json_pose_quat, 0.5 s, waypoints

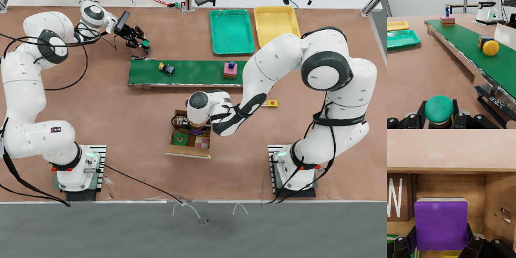R 141 -44 36, 1 0 -100, -10 -99 0, 67. L 654 241 70, -32 -84 -43, -93 35 0, 40. Camera -224 -12 1124, 33 -2 -95, -1 -100 1
{"right": {"position": [0.141, -0.044, 0.036], "rotation": [0.002, -0.999, 0.052, -0.005], "gripper": 0.067}, "left": {"position": [0.654, 0.241, 0.070], "rotation": [0.440, 0.481, -0.695, 0.302], "gripper": 0.040}}

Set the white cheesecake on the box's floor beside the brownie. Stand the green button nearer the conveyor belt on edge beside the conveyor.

{"right": {"position": [0.139, -0.041, 0.030], "rotation": [0.000, -0.998, 0.058, -0.001], "gripper": 0.052}, "left": {"gripper": 0.025}}
